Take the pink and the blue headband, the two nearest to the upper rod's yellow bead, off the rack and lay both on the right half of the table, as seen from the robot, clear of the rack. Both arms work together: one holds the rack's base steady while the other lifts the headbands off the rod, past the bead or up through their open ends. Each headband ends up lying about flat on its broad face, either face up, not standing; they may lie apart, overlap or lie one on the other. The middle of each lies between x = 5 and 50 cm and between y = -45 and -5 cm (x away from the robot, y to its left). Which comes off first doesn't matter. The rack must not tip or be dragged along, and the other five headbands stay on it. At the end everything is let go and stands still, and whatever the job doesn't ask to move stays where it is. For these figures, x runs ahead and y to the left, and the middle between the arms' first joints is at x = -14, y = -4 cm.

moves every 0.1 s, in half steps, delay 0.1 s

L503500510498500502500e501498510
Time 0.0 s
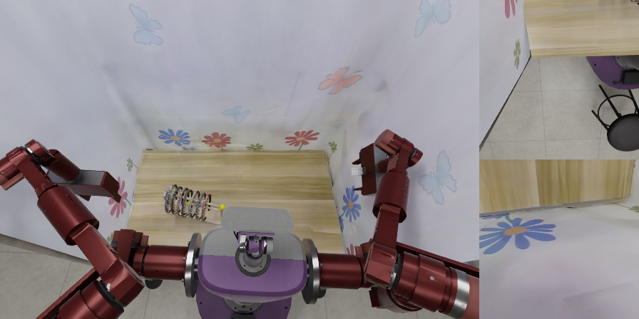C560 R610716354498596528506472596092e563614261 L390697325501600500600499493092e448616254

R502498504 L508500536493502510500e506492532
R502498504 L520506573487506519500e507488566
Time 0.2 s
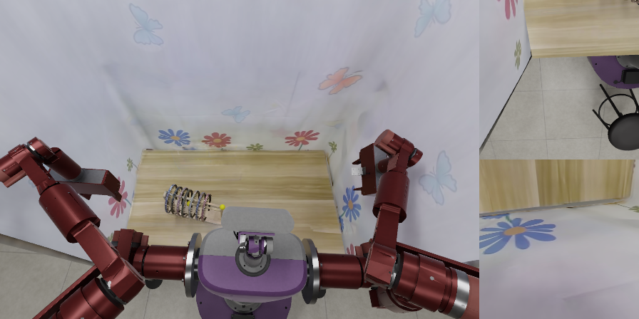C560 R610716354498596528506472596092e563614261 L391697327499600499600501492092e448615257

L542520606483512521500e511486596
L575540632479518523500e512490620
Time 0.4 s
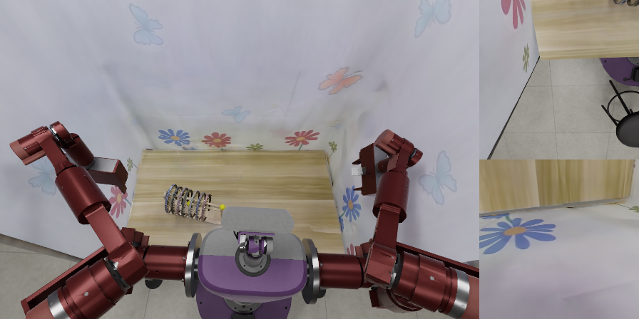C560 R610716354498596528506472596092e563614261 L394698336491599494599508489092e449614264

L612568644479522519500e513498635
L648600640483524511500e512508644
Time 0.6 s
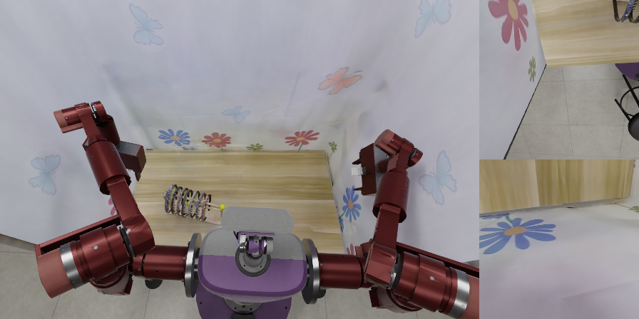C560 R610716354498596528506472596092e563614261 L400701347484598489598514483092e450613274

L679622619484524501500e512520642
L693630586484522493500e509530634
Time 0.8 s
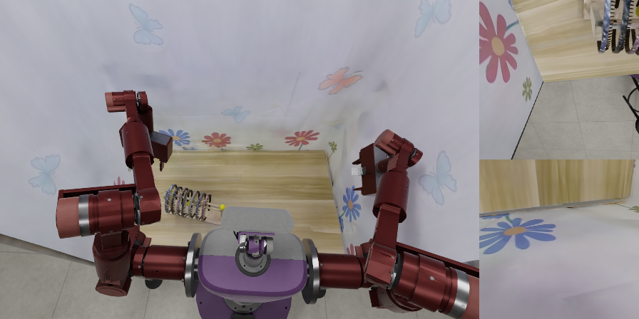C560 R610716354498596528506472596092e563614261 L421714366479596484594516472092e451614292

L697626554485518487500e506538622
L680606525487512483500e505538600
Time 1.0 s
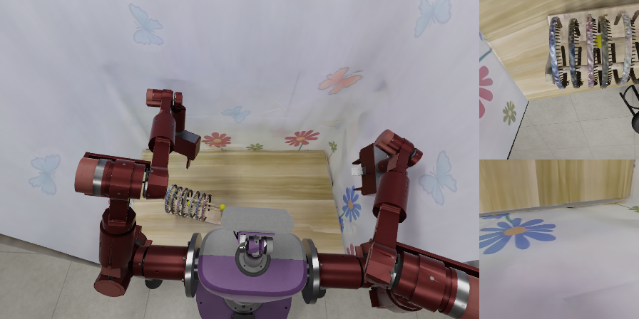C560 R610716354498596528506472596092e563614261 L443728374481596480592511463092e452618306

L636578505489506485500e504532574
L584544500493502490500e502522544
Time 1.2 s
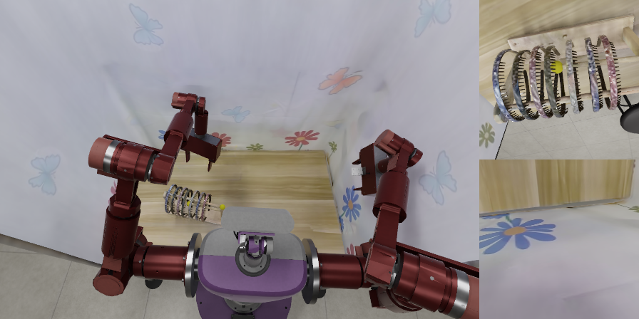C560 R610716354498596528506472596092e563614261 L461738376487596476591502459092e453621316

L528516499e501508516
hold
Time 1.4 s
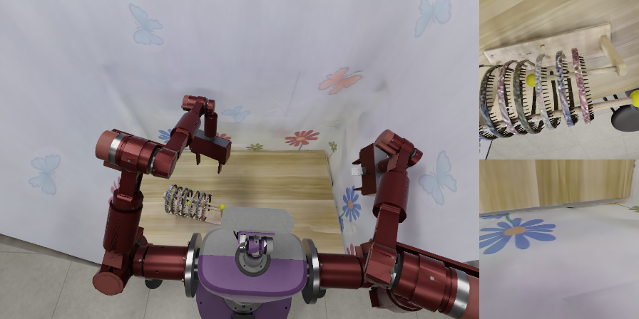C560 R610716354498596528506472596092e563614261 L468741376490596474591499459092e453623320

L496500500
L496500500
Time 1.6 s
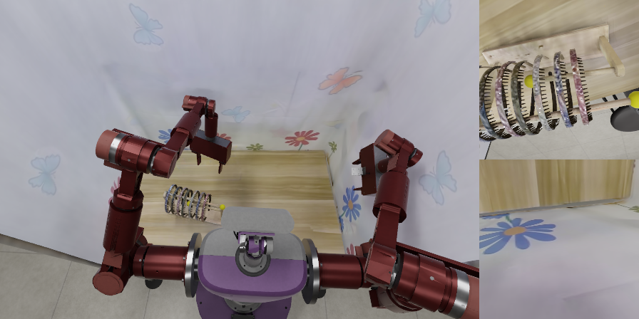C560 R610716354498596528506472596092e563614261 L469742376490596474591498459092e453623320

L494500500
L496500500
hold
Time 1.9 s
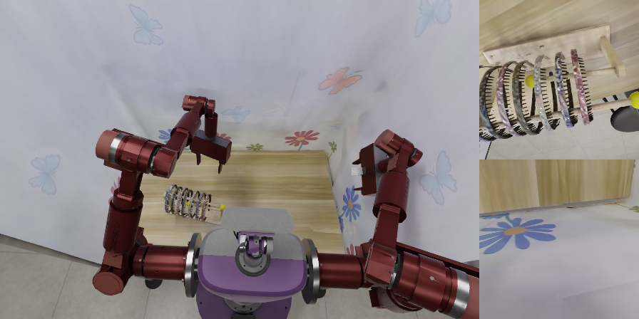C560 R610716354498596528506472596092e563614261 L468742376490596474591499459092e453623320

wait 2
L492512500496498500500e501508514
L472548501488494503500e499528548
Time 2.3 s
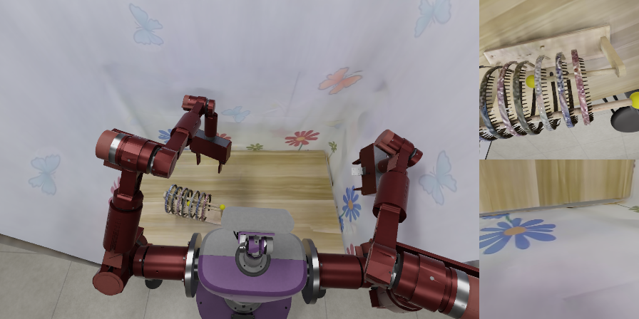C560 R610716354498596528506472596092e563614261 L468742376490596474591499460092e453624321

L446594501476490505500e493556589
L421632490466486506500e490586619
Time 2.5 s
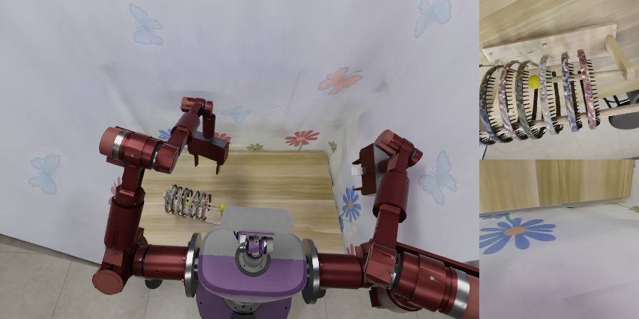C560 R610716354498596528506472596092e563614261 L464749377489594468593498462092e452628327

L402660473462482508500e487614629
L395666453461484512500e484632621
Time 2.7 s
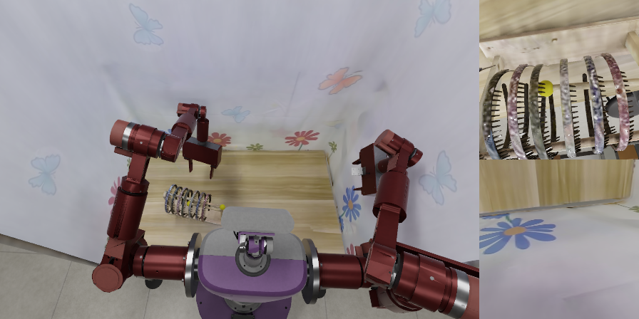C560 R610716354498596528506472596092e563614261 L455763376489589457595496468092e451637339

L392664434459486514500e484644609
L402644425465488514500e484638585
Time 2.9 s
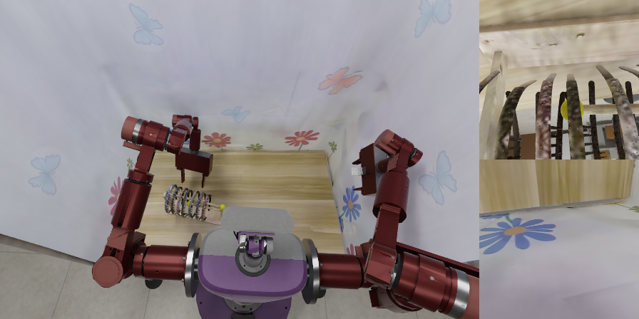C560 R610716354498596528506472596092e563614261 L443781370488581443597497474092e450651352

L420610432473492511500e487614557
L452564455482496507500e492572532
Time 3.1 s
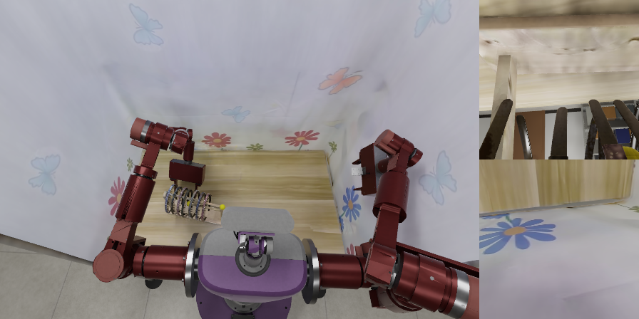C560 R610716354498596528506472596092e563614261 L434795363486573433598499478092e448664360

L481524481492498502500e497530512
L496506496
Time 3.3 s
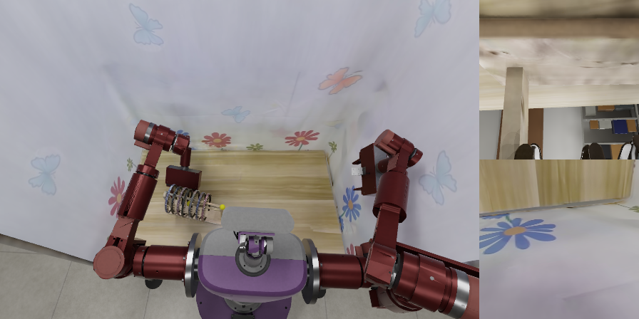C560 R610716354498596528506472596092e563614261 L429800359485570430598500479092e447671362

hold
hold
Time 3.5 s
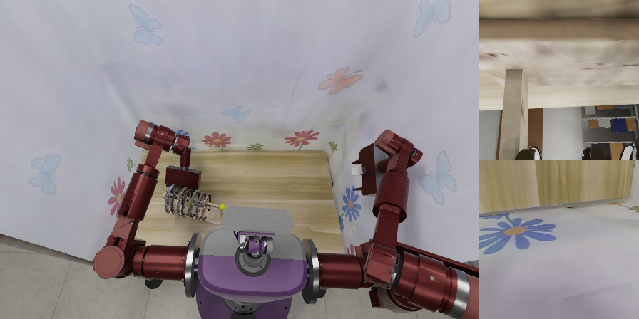C560 R610716354498596528506472596092e563614261 L429800359486569429598500480092e447671363

hold
R500500500500500500460 L500500498500500500460
R500500500500500500460 L500502496500500500460
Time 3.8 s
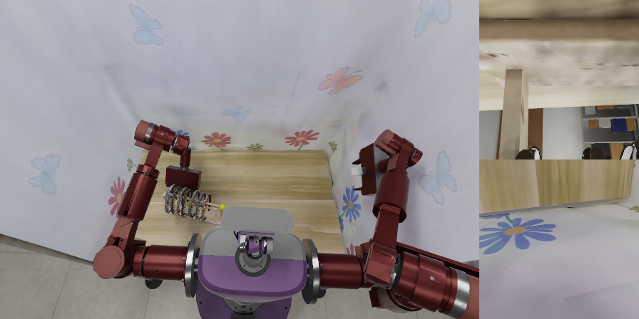C560 R610716354498596528506472596082e563614261 L429800359486569429598500480082e447671363

R500500500500500500460 L500502498500500500460
R500500500500500500469e516494491 L500502498500500500460
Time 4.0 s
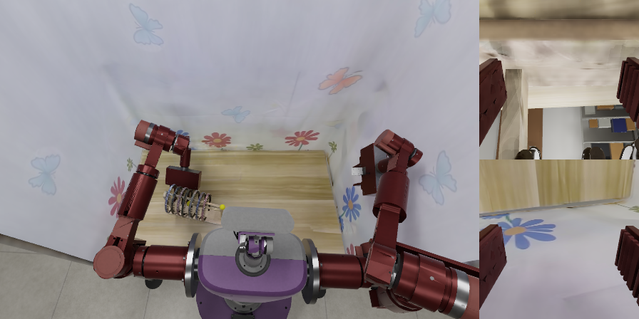C560 R610716354498596528506472596050e564614261 L429800359486569429598500480050e447671363

R500500500500500500485e520492491 L500502496500500500468
R500498500500500500495 L500502496500500500484e514504495
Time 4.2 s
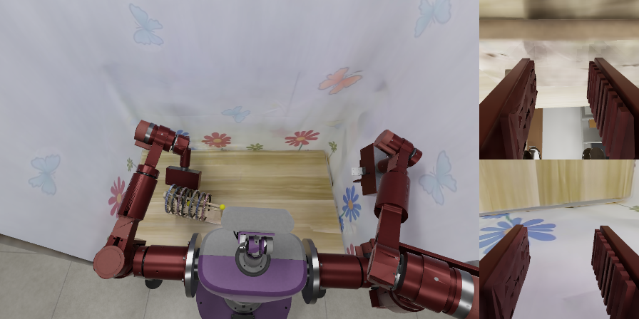C560 R610717354498596528506472596031e564614261 L429800358486569429598500480020e448672363

L500502498500500500495e516504495
L498504496
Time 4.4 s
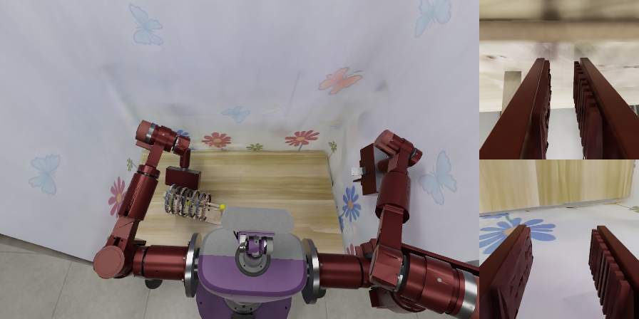C560 R610716354498596528506472596029e565613261 L429801358486570430598499480011e448672362

L498504496
hold
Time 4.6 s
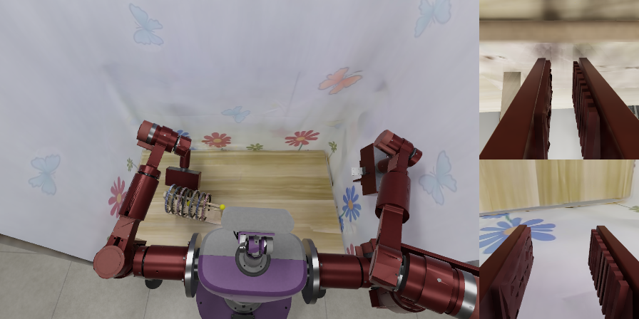C560 R610716354498596528506472596028e565613261 L429801358486569429598499480010e449672362

L500502498
L500502498
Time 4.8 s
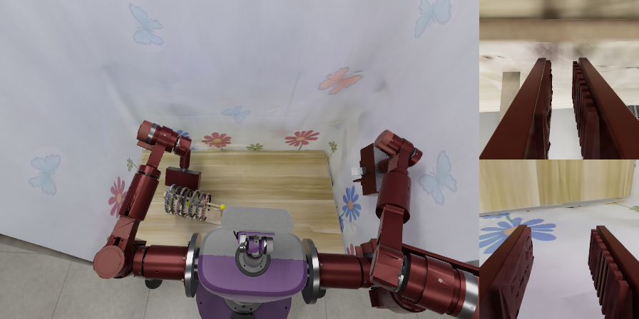C560 R610716353498596528506472596028e565613260 L429801358486569429598499480010e449672362

L500504498
L500504498
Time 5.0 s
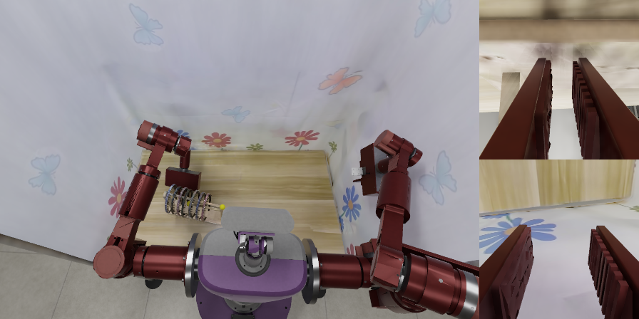C560 R610716353498596528506472596028e565613260 L429801357486569429598499480010e449672362

L500504498
L500506500
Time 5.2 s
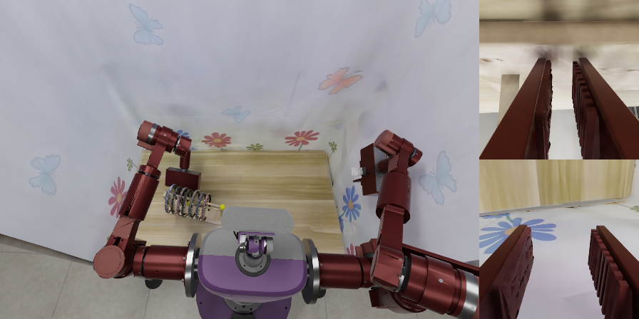C560 R610716353498596528506472596028e565613260 L429802357486569429598499480010e449673362

L500506500
L500506500
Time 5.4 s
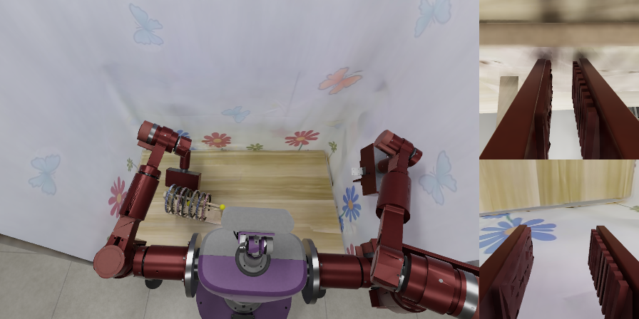C560 R610716353498596528506472596028e565613260 L429802357486569429598499480010e449673362

L500500500
L500500500
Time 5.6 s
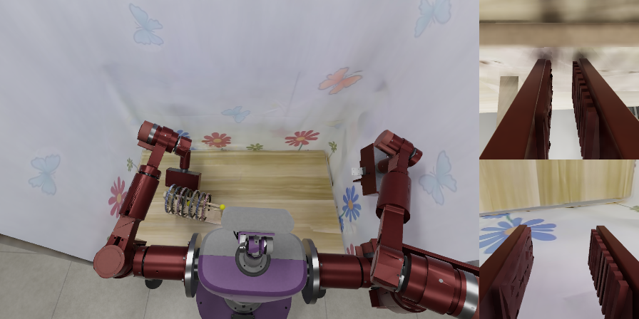C560 R610716353498596528506472596028e565613260 L429802357486569429598499480010e449673362

L500500500
hold
L500504502
L500506502
hold
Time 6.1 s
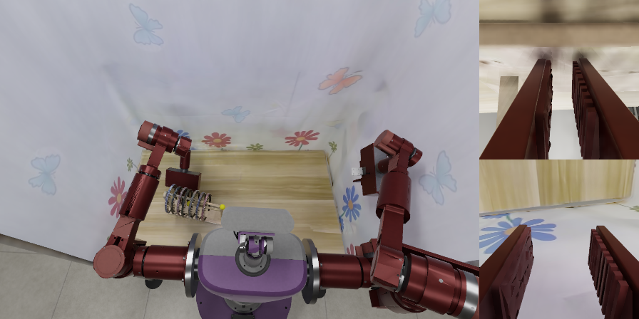C560 R610716353498596528506472596028e565613260 L429802357486569429598499480010e449673362

hold
hold
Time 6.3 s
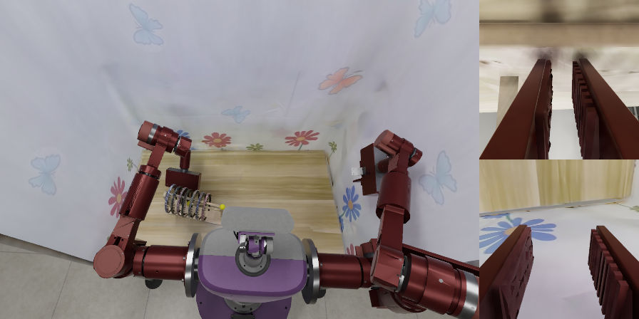C560 R610716353498596528506472596028e565613260 L429802357486569429598499480010e449673362

hold
R496504502e500500506
R481512513496498504500e499498524
R459526524491496511500e501496550
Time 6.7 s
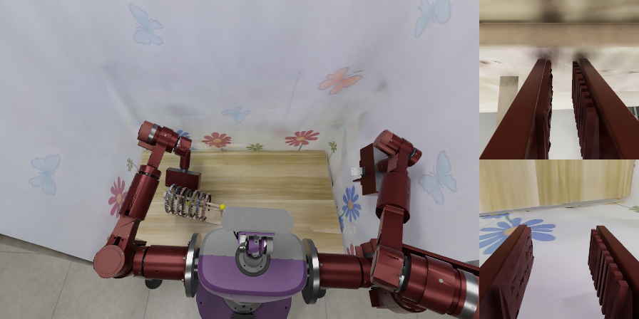C560 R610716354498596528506472596028e565613260 L429802357486569429598499480010e449673362

R440542533487494515500e500498572
R420556540485492519500e499502590
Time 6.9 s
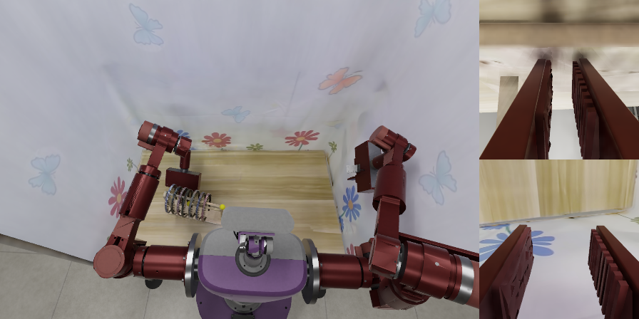C560 R606719356495597526506475597028e566613265 L429802357486569429598499480010e449673362

R400570543481492523500e500510608
R382584542478490529500e500518622
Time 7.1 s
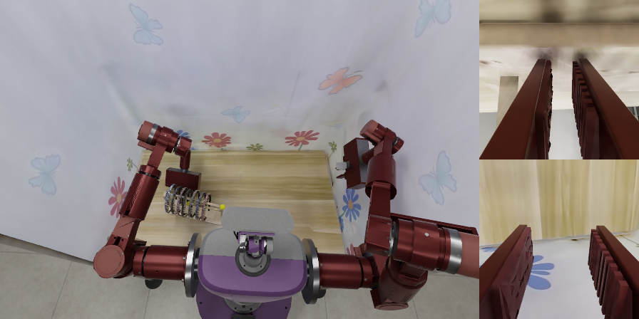C560 R595726362485597518504482598028e566613277 L429802357486569429598499480010e449673362

R364596537476490533500e501532634
R347604530472492538500e499546640
